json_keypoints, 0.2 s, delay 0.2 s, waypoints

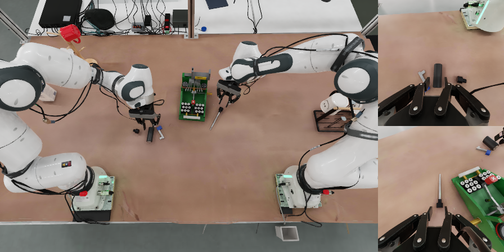R 422 -174 58, -39 21 -90, 48 88 0, 39. L 275 246 59, -50 4 -87, 8 100 0, 46. Camera -88 20 1054, 35 1 -94, 0 -100 -1
{"right": {"points": [468.8, -198.8, 165.3, 407.8, -199.4, 57.9, 435.9, -147.9, 57.6]}, "left": {"points": [334.5, 241.8, 162.9, 277.1, 279.3, 59.1, 272.0, 213.5, 59.1]}}

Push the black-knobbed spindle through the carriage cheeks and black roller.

{"right": {"points": [463.6, -194.4, 143.2, 402.8, -193.9, 35.7, 431.2, -143.1, 35.6]}, "left": {"points": [323.3, 241.6, 143.8, 266.0, 280.3, 40.1, 260.4, 213.7, 40.0]}}
